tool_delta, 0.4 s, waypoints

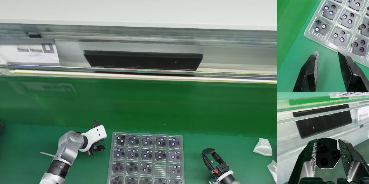R 263 928 257, -46 15 87, -88 -16 -44, 33. L -141 926 296, 53 82 21, 39 -2 -92, 29. Camera 1013, 0 87 50, 100 1 0

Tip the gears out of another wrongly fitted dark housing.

R502496497501501500494 L500500500500500500501
